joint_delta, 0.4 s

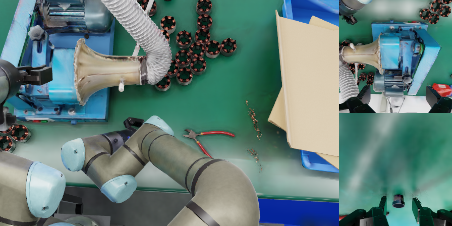R joints 139 -66 120 -126 -132 116, 321 46 21, 34 -61 -72, 87 50 0, 44. L joints 74 -127 113 -104 -82 -16, 369 317 419, 48 0 -88, -3 100 -1, 87. Camera 73 -4 1256, 25 1 -97, 4 -100 0

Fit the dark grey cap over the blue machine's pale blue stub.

R499503503494499499495
